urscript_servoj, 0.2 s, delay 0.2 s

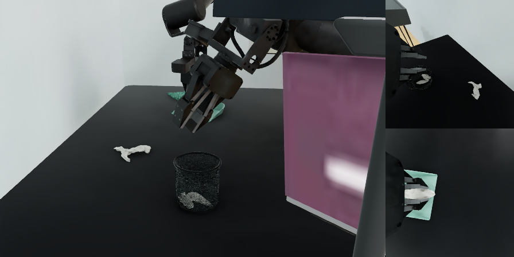R joints -71 -50 100 -121 -80 73 -18, 267 -190 44, -1 0 -100, 95 -33 0, 26. L joints 47 21 5 -158 -66 59 -62, 235 348 172, 54 15 -83, -56 -67 -48, 28. Camera 162 1009 401, 9 -94 -34, -100 -10 0
servoj([-1.2347, -0.8730, 1.7518, -2.1066, -1.4014, 1.2737, -0.3144]) # right
rq_move(194) # right
servoj([0.8242, 0.3586, 0.0928, -2.7591, -1.1603, 1.0291, -1.0746]) # left
rq_move(188) # left

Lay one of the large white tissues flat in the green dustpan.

servoj([-1.3242, -0.9375, 1.8494, -2.1189, -1.2834, 1.2131, -0.1660]) # right
rq_move(255) # right
rq_move(186) # left
